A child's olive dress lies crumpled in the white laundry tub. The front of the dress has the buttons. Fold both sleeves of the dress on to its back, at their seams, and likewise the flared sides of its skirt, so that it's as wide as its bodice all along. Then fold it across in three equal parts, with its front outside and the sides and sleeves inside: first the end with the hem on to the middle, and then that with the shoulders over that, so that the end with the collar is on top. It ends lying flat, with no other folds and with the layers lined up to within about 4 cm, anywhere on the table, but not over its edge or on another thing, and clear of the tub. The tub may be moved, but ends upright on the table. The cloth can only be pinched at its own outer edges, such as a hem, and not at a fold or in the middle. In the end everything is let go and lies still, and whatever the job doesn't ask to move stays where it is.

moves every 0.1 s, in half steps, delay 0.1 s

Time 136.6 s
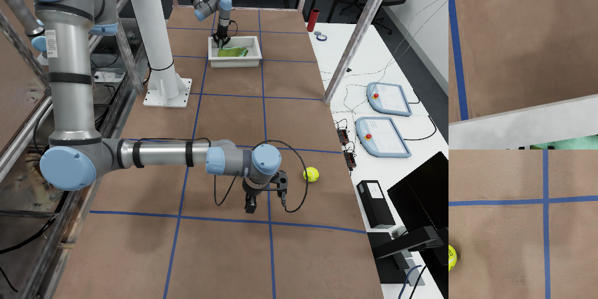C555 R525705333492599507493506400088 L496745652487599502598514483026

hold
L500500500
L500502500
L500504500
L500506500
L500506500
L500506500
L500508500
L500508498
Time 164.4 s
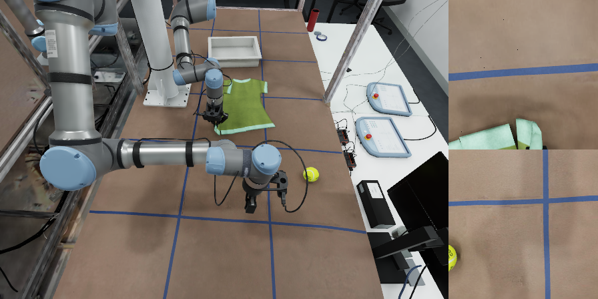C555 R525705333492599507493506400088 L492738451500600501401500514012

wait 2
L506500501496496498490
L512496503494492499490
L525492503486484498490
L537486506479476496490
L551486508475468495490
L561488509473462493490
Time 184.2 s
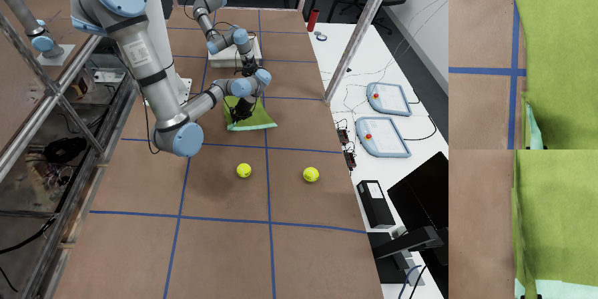C555 R519738457461592496591539513012 L552739545539592500408539500012

R518510502501496510490 L478514500499498492490
R510504501 L486510500
R506500499 L490506499
L492504499
L492504501
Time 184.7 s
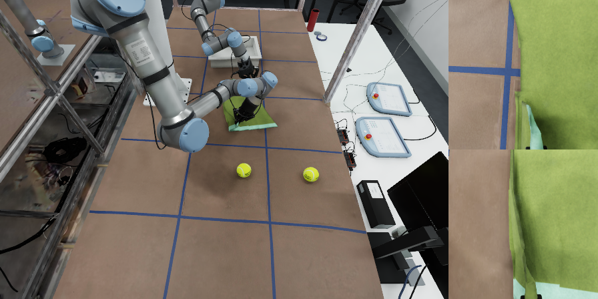C555 R521740457458590496589542515012 L550740545542591500409542499012

L494504501
L496502500
hold
hold
hold
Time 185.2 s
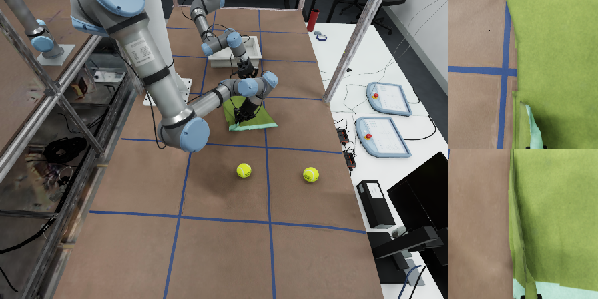C555 R521740457457590496589543514012 L549740545542591500409542499012

hold
hold
hold
hold
hold
R500502500500498500525 L502500500500500498524
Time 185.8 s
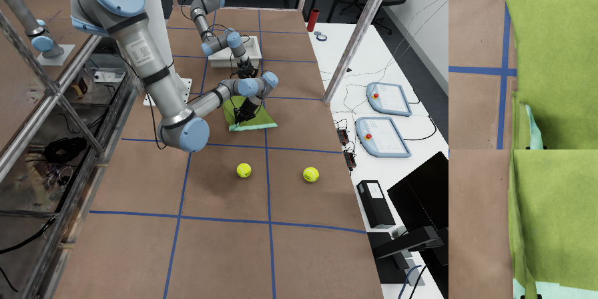C555 R521739457458590496589542514012 L549740545542591500409542499012

R500502500500500500525 L502500500500500498524
R500502500500500500525 L502500500500500498524
R498502500500500500525 L500500500498500500524
R498502500500500500518 L498500500500500500521
hold
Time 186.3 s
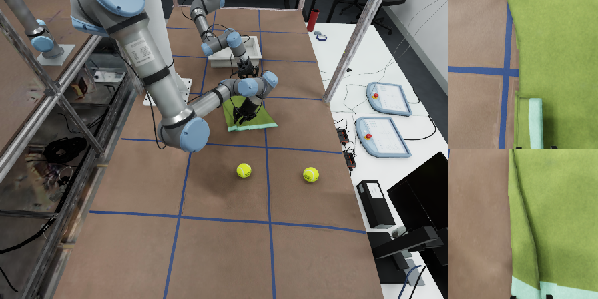C555 R521740458458591496589542515037 L549740545543591499409543499036

hold
hold
hold
hold
hold
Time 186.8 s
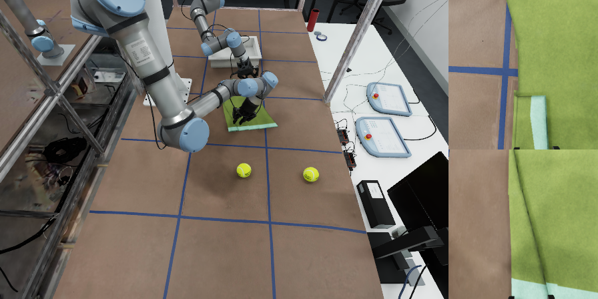C555 R521740457458591496589542515036 L549740545542591500409542499036

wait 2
R502488500 L500488502498498500500
R504478500 L500476504
R525464503501498492500 L495452529492482505500
R545452509500496486500 L490432553489468509500
R580456517501492474505 L482414595480440516505
R609462524500490466505 L474404630472418523505
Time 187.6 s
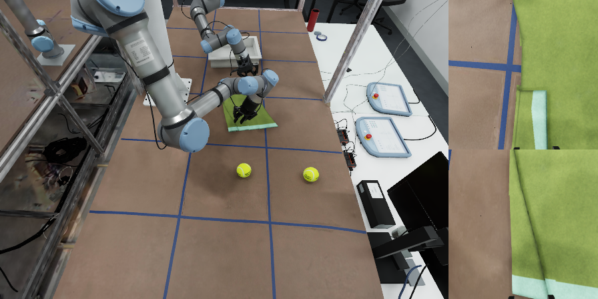C555 R524736458461592496591539516036 L548734548540592500409540490036

R632474528502488460506 L467404657469400528506
R646482530501486456506 L463404673465390532506
R654492531503486457500 L460420684467382532500
R659498533504486459500 L458436688470378534500
R661504533506484465500 L457462690475376533500
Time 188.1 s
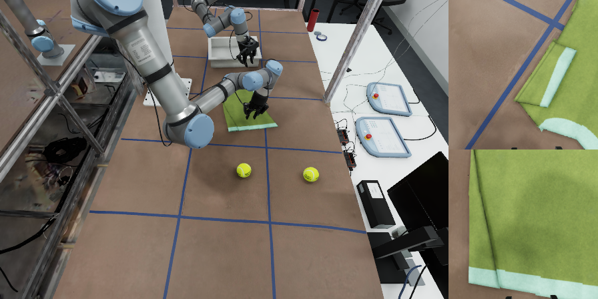C555 R544733462481598495595520522042 L542721573524597502424520438041

R661510533509484469500 L457484690479374532500
R654514531509484473500 L458498684483378532500
R650516532510484477500 L459508678485380532500
R626514526508488481500 L468508646489400525500
R603510521508490485500 L475508617492420521500
